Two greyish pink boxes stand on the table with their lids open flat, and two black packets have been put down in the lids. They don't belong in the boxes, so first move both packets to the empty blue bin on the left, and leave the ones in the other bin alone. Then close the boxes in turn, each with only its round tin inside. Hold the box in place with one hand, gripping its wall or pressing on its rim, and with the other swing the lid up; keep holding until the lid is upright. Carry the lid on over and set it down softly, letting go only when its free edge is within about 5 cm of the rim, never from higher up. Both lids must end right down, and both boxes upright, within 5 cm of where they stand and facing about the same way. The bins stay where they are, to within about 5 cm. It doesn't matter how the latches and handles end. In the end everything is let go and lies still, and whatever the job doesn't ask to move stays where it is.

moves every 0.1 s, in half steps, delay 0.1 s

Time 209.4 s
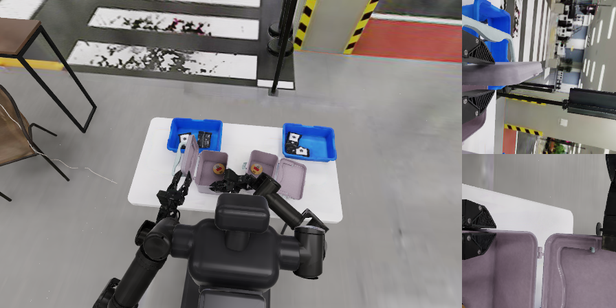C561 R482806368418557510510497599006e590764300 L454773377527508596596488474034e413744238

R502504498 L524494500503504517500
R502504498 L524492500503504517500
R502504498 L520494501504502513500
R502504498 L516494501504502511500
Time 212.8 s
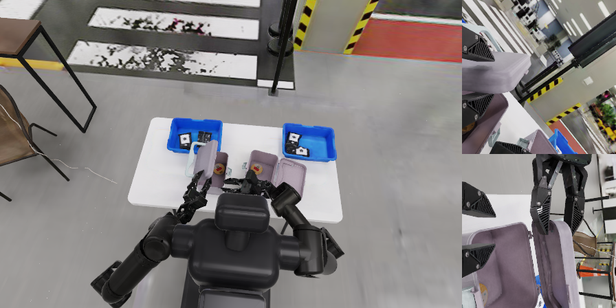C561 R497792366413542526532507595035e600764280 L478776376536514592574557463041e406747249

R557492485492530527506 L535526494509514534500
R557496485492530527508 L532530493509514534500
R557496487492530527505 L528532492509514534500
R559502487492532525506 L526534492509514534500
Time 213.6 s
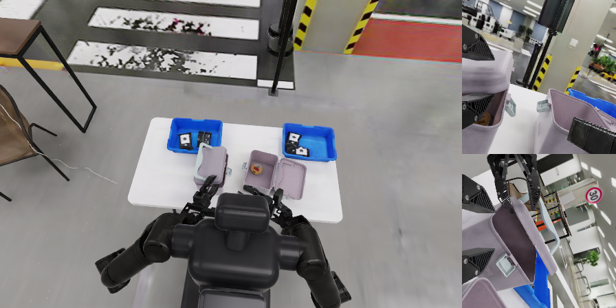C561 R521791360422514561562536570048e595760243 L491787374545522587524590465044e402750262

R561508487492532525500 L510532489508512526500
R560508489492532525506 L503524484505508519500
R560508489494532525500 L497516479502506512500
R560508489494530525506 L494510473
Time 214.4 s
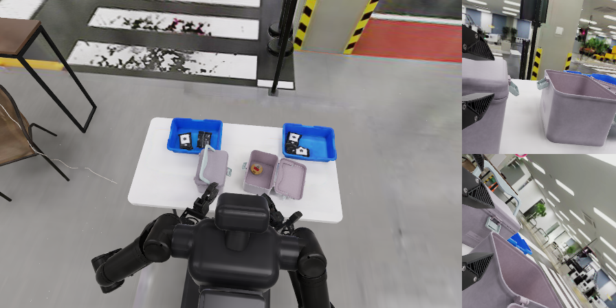C561 R543795356452499588566565537058e581755226 L491792366548525584505595469044e399747262

R556510489492530525500 L520474479474508500500
R561512487492532525506e490490486 L537474498470510499500
R564512490494532523500e502490490 L547486508467512501500
R555514486494528525506 L552484518468512499500
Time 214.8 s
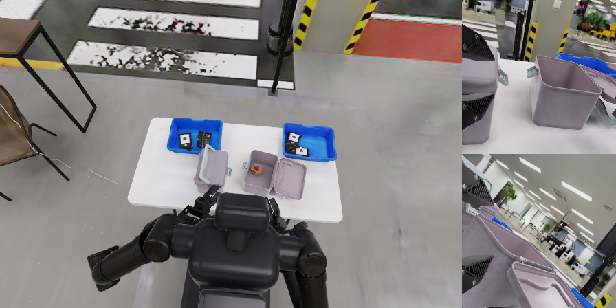C561 R556798354475498597558580517065e577752222 L496790361553543574501586449044e397745265

R556514489494530525500 L551488520466512499500
R560514489492532525506e495494493 L551488522468512499500
R564514490492532523500e507496497 L553490523468512499500
R554512490494530523500 L551496522466510499500e567558574
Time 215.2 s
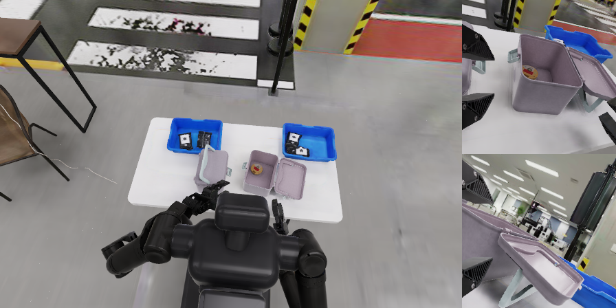C561 R568802351496501600544590501071e575751221 L506789364558560554495570428044e404756276

R556512493494532525500 L551496522465510501500e570550580
R560510493494532525500e500500500 L551498522465512501500
R564508492494532523500e514500504 L553498523466512499500
R555510499494528523500 L551502522465512501500
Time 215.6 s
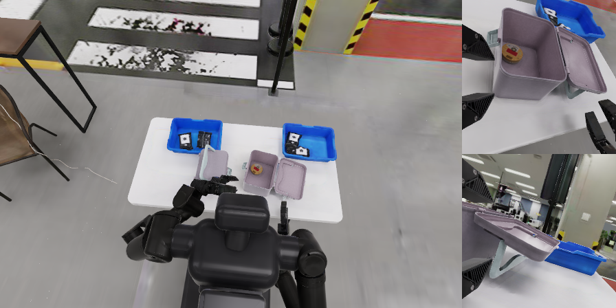C561 R579807349517508598525596487073e573751220 L517789367562572530487548413044e418765293

R556508503496530526500 L549504522465512501500
R540498504500520514500 L530502517482506501500
R529496509501514508500e528510515 L526504514482504501500
R531500509499514508500e538512518 L534510505474508500500
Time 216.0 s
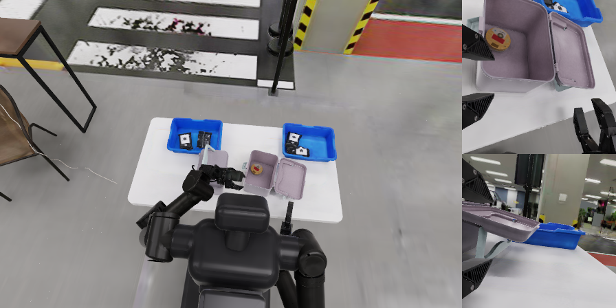C561 R588810348531516594509598481073e572752221 L525790370563577511481529406044e429766307

R520496513501510508500 L532506513478508500500
R513494508501508506500 L523508508482506501500
R510494504e523504510 L521506505486504500500
R508492503e531504511 L518508503488504500500
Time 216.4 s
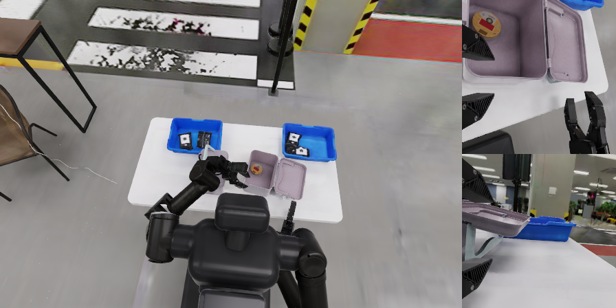C561 R590811349536519592503598479073e576753223 L530791371563578496476515404044e436765316

R503492507 L516506501488504500500e505486529
R505492505 L514506502488504500500e501484533
R508494503 L507506505494502501500
R506496503e521502509 L508506501494502501500
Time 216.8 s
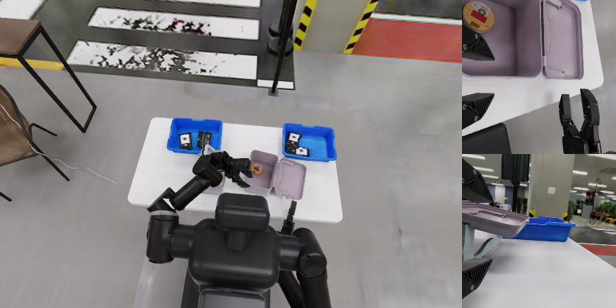C561 R591810349536518592503598479073e580753224 L533792371563577488473507404044e438763321

R504498501e525502510 L512506498492504501500
R497496504 L508504499494502499500
L504502499e494492509
Le492494509
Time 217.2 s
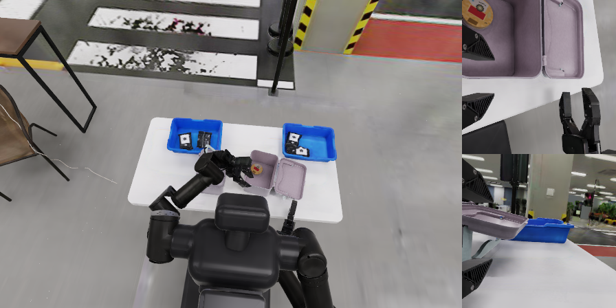C561 R591809350536518592503598480073e582754225 L535793371562577485472503404044e439762323

hold
hold
hold
hold
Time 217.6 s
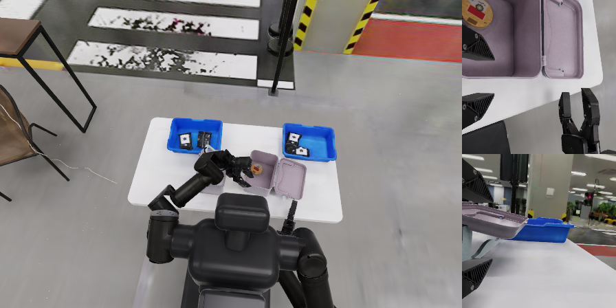C561 R591810350536518591503598480073e582754226 L535794372562577485472503404044e438761323

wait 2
R507504519 L506522499
R512508538500502500500 L512546498500502500500
R515508543 L515556494
R514508537 L515552494
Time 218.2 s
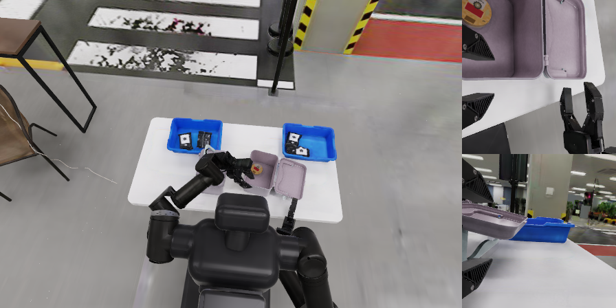C561 R592810354537518591503598480073e583756228 L536799372562577485472504404044e439762323

R512508526500502500494 L513538494498502500460
R511506520500502500494 L511528494498502502460e499496506
R508504511498500500490e516506517 L509516497500500502465e496494510
R505504507498500500493e520502513 L502510500502500502484
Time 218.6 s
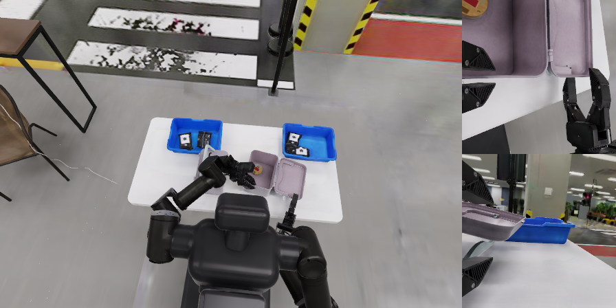C561 R595811359538518591502598480068e583759233 L540805371562576483471503404010e441763322

R501502504500500500491 L498506498
R499502504500500500493 L498506500
R504496503499498494487 L498506500
R504488501498498488490 L498506500
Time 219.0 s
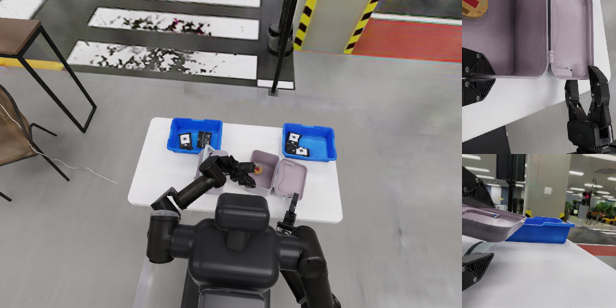C561 R595811360538518591502598480059e585759234 L540806371562577484471503404004e440762323

R504474499496496477489 L498506498e489494508
R505462497495496471493 L498506498e489492508
R500452498495494467494 L494506499
R496448497494492465500 L494506499
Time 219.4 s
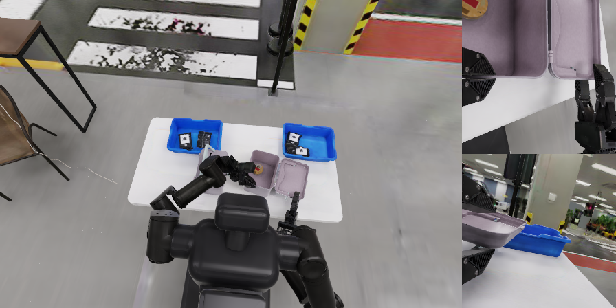C561 R596804360538513591521595477046e588758234 L540806371562576484471504405004e439761324

R492450499492492462500 L496506499
R488450500492492462500 L496506499
R484452501492492464500 L496506499
R482454501492492464500 L498504500
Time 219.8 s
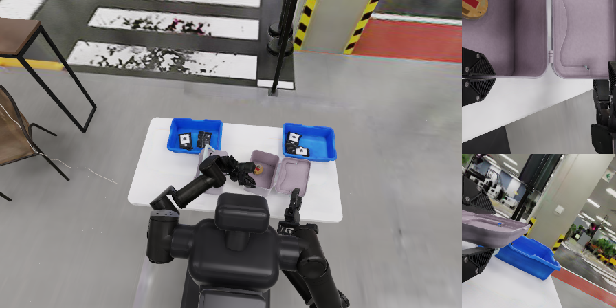C561 R595793361536508593547584474044e593756234 L540806371562577484470504405004e439761324

R477456502490492464494 L498504500
R477458504490492462494 L496504499e489492508
R473458506492492462492 L496504499e489492508
R471462505490492464494 L496504499
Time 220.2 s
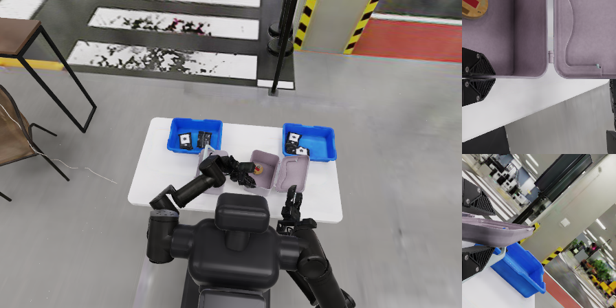C561 R590784362533505594570566472040e597754234 L540806371562576484471504405004e439761324

R468466507490490464492 L498504500
R466468509490490464494 L498504500
R464472510490490464495e514488498 L498504500
R462474512492488464500 L498504500
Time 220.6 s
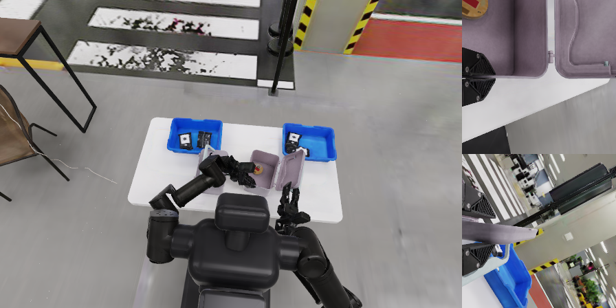C561 R582777364527505596586543473032e601751234 L540806371562576484470504405004e438760325

R464480512490490464500 L498504500
R461482514490488464500 L498504500
R461480516493488467500 L498504500
R465486515494490473500 L498504500
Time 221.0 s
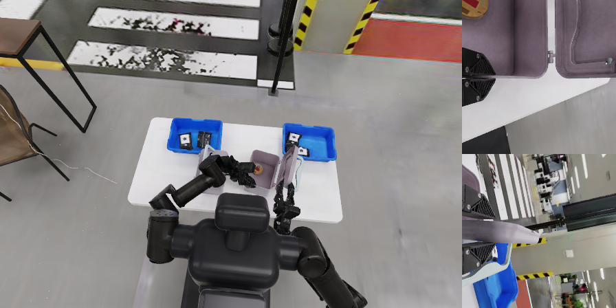C561 R574774367521505598596516479031e605749236 L540806371562576484470504405004e438760325

R472490512495492479500 L498504500e491492507
R476494508497492483500 L498504500e491492509
R481496507496494485500 L496504499
R485498506496496487500 L496504497
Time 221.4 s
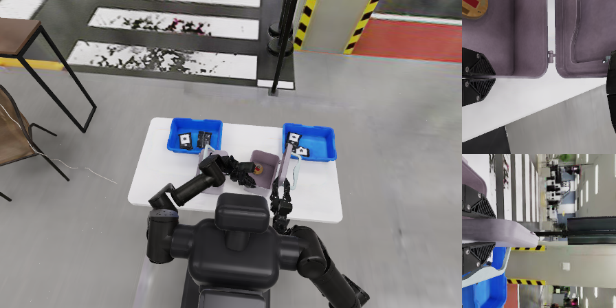C561 R569772369515506599599501484031e608749239 L540806371562576483470503405004e438760326

R487496506498496488500 L498504500
R487496506498496488500 L498504500
R491498503499498494500 L498504500
R491498503499496494500 L498504500
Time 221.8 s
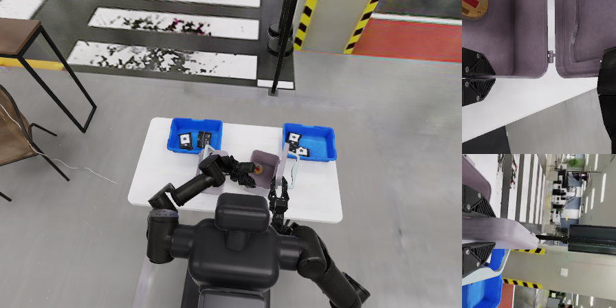C561 R566772370513507599599492487031e609749240 L540806371562577484470504405004e438760326

R489498504499496492500 L498504498
R491498503e496504499 L498504498
L498504500
L498504500
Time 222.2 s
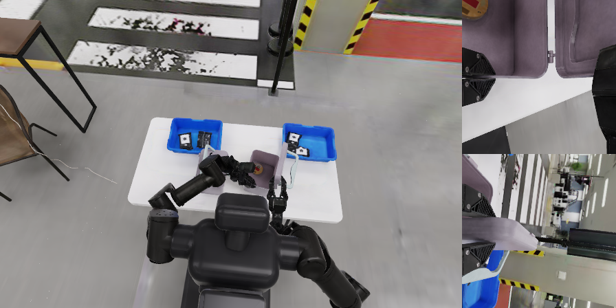C561 R565772370512507599599488489032e610750241 L540806371562577484471504405004e438760326

L498504498
L498504498
L498504498
L498504498
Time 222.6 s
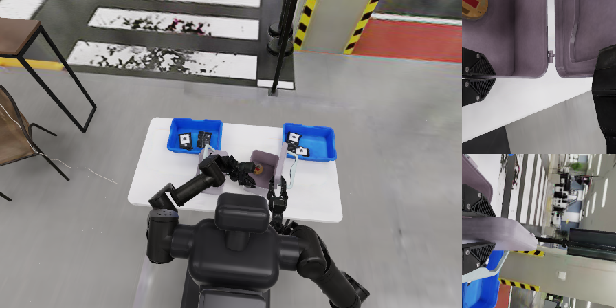C561 R564772370512507599599488489032e609750241 L540806371562577484471504405004e438760326

L498504500
L498504500
L498504498
L498504498
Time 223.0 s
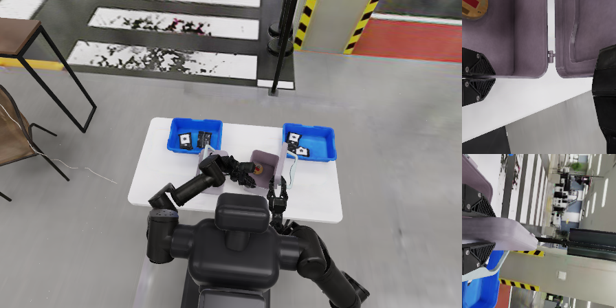C561 R564772370512507599599488489032e609750241 L540806371562577484471504405004e438760326

L498504500
L498504500
R493500505499496494504 L496500499500500500533
R485500508496494487500 L494496499500500500533
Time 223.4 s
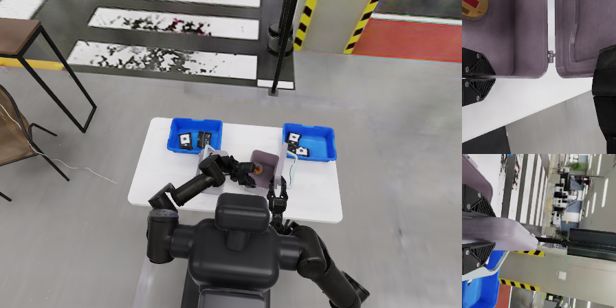C561 R564772370511507599599488490032e609750241 L540806371562577484471503404006e437759326

R478504511495492479500 L487464504500500498527
R472506512494490475500 L480432509500500498511
R482506509497492483500 L486442514
R484504510498492486505 L482446513
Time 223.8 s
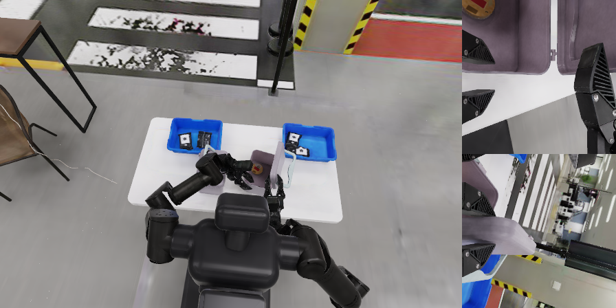C561 R559772372507509599596474496035e611751244 L536801371561577483471501404034e434758327

R480512509495490479505 L468442509
R476510510494490477500 L459430518
R487506508496494485500 L478452511
R486506510498494488505 L474458512505500497511
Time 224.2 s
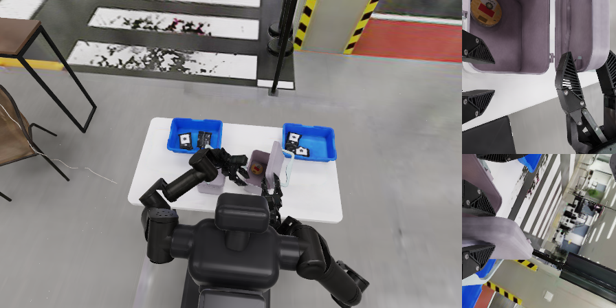C561 R556773374502511599593462503039e612751248 L529793372561577482471501404035e430756328

R482514509497490479505 L458452508503500496511
R478512511498488477500 L445444515503498496508
R487510508496494485500 L468462509
R487510508496494485505 L466464509503496494511
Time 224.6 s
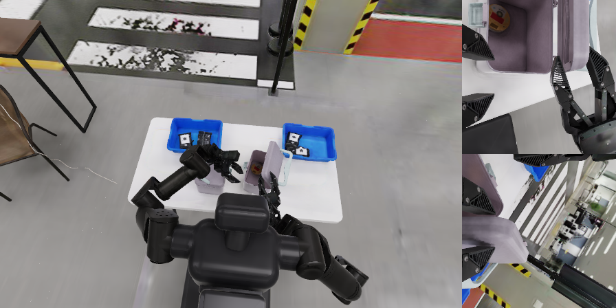C561 R552775375497513599587451509043e613752252 L521785373562577483471502404044e423753328

R482514509497490479500 L454458507501492492511
R480514511498488477500 L443452513504488490508
R476520510497486471500 L448454510502486488508
R472524510497482465500 L445456512502484488506
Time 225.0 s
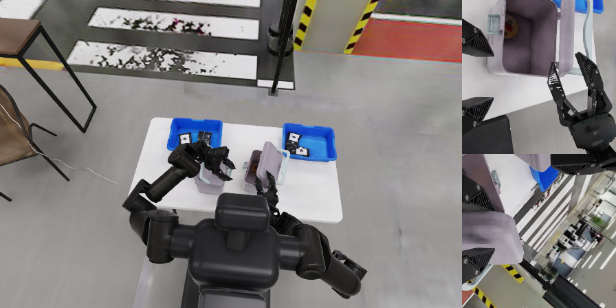C561 R547777377491516598577439517047e614753258 L510777375566574487478503402055e415751323

R470526509497480465500 L447460512504484488510
R474528508497480465500 L450462510504484488507
R477530506499480465500 L452464507502484490510
R479532507499480465500 L452464509504486490507
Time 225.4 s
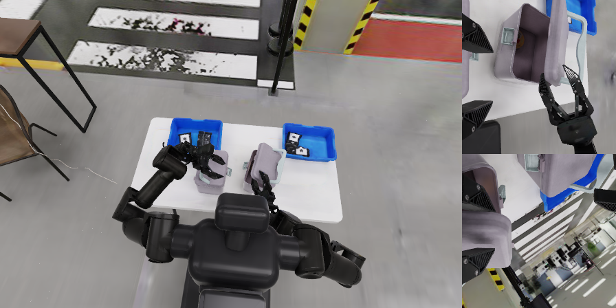C561 R540781378481521596557423528047e617752266 L499771377573569496490504401064e408752314

R481534505499480465500 L452466511504486488509
R483534505501480466500 L450468510502484490507
R487534504501480468500 L448468510502484490509
R491534503501480470500 L448468510504486490507
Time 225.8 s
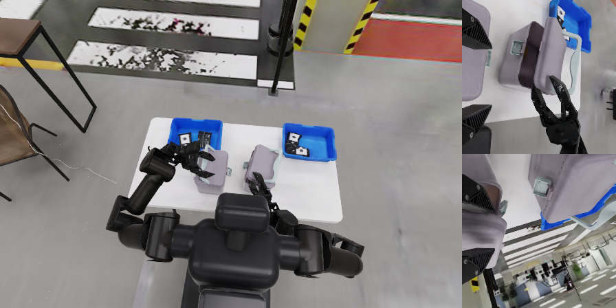C561 R535787378472526592532412535047e619750274 L488766378577564504502504400073e404752306

R496528499502484476500e508490513 L448470508504486490505
R499526494501488478500e507492507 L450470508504486488500
R505520485500492486500 L450472508504486488500
R507514479499496494500 L448476508502484490500
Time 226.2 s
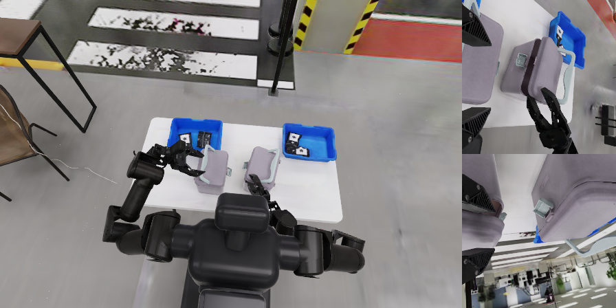C561 R533792377466530589514408537047e621748277 L477761380580558513512505401078e402753298

R508504475 L452480507502486490500
R505502468 L461482506503490492500
R507484459 L479488505503494494500e494498485
R508466451 L493490503
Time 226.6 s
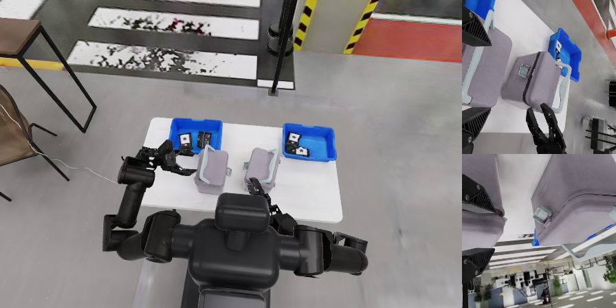C561 R533791371465531589512408537047e623746275 L468759381582554520521504402079e402754293

R504476464 L498494502
R505472470 L500492502
R506462473 L502492502
R504460472 L502490502
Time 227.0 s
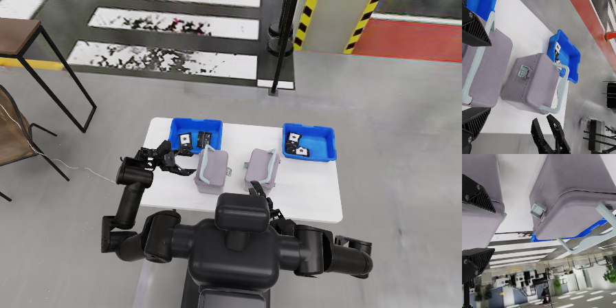C561 R534783364465531589512408537047e625743272 L467759381582554520522503402079e402754292

R504472476 L502492502
R505482483e503496484 L500494502
R504486486e501500484
R506488491
